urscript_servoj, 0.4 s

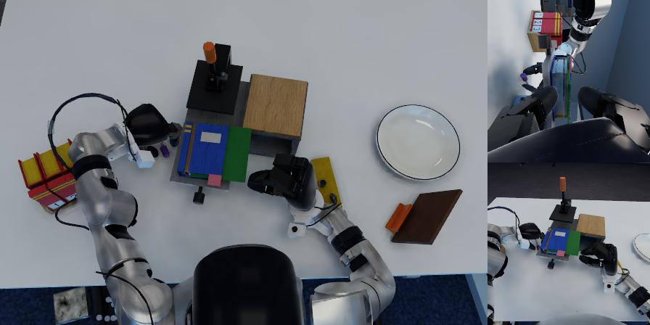R joints -13 -35 34 4 -46 -41 -70, 242 -23 129, 25 97 2, -2 -2 100, 22, tips -13 69 129, -13 99 126, -49 43 59. L joints -67 35 -36 84 75 -70 28, 361 171 12, -1 -11 -99, 43 -90 10, 31, tips 8 63 127, 9 102 134, 46 40 57. Camera 1 0 849, 36 -1 -93, -2 -100 0
servoj([-0.2230, -0.6069, 0.5903, 0.0668, -0.8032, -0.7167, -1.2297]) # right
rq_move(196) # right
set_thumb([-0.013, 0.069, 0.129]) # right
set_index([-0.013, 0.099, 0.126]) # right
set_middle([-0.049, 0.043, 0.059]) # right
servoj([-1.1626, 0.6165, -0.6258, 1.4651, 1.3066, -1.2261, 0.4845]) # left
rq_move(175) # left
set_thumb([0.008, 0.063, 0.127]) # left
set_index([0.009, 0.102, 0.134]) # left
set_middle([0.046, 0.040, 0.057]) # left

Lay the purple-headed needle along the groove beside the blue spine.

rq_move(181) # right
set_thumb([-0.013, 0.069, 0.128]) # right
servoj([-1.1430, 0.6086, -0.6317, 1.4689, 1.3287, -1.2228, 0.4770]) # left
rq_move(255) # left
set_thumb([0.006, 0.068, 0.125]) # left
set_index([0.008, 0.096, 0.132]) # left
